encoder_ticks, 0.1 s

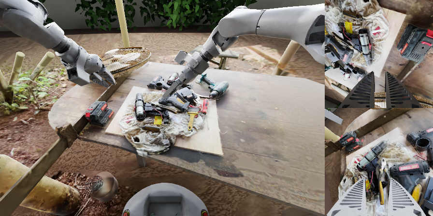R joints 49 -33 -107 -70 84 -53 44, 579 -10 129, -2 58 -81, 79 -49 -37, 64. L joints -85 73 137 -102 30 -45 -35, 577 274 195, 42 -25 -87, -5 95 -30, 29. Base. Head 0 45. Camera 47 24 559, 71 0 -71, 0 -100 0
2606,1673,829,1255,3000,1447,2551,64,1080,2873,3607,883,2391,1533,1651,29,0,0,2048,2048,2562

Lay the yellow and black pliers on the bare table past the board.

2601,1674,828,1255,2999,1452,2551,66,1080,2873,3608,883,2391,1534,1651,31,0,0,2048,2048,2562
